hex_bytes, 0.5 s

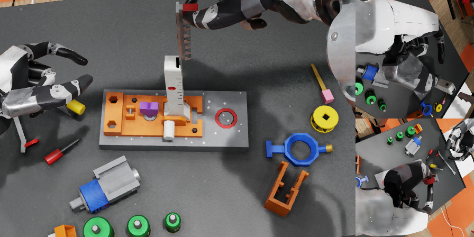R 9 458 317, -85 51 -15, 2 30 95, 11, tips 10 90 181, 0 117 180, -11 82 116, -28 85 117, -46 87 119. L -109 529 285, 95 18 25, 30 -33 -89, 25, tips 6 -82 183, -4 -124 180, -16 -83 118, -33 -83 117, -51 -87 118. Camera 769, 0 92 39, 100 0 0

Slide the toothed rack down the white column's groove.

7F27FE81680782381EFFF800800800800800800800800800800800800800800800800800800800800800B0A800800800800800800800800800800800800800800800
